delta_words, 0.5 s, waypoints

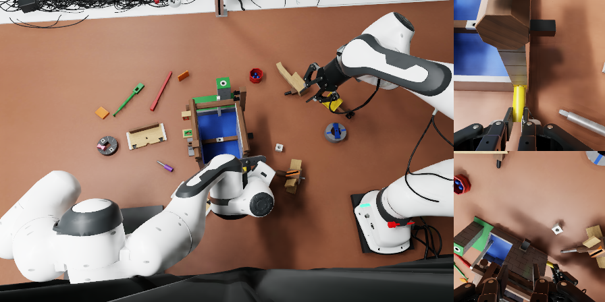R 253 899 533, -49 87 -7, 55 25 -80, 35. L 59 1133 339, -7 86 51, 99 -1 15, 16. Camera 1171, -1 94 35, 100 1 0

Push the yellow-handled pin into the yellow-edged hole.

R right 0 close 1 L away 1 open 14
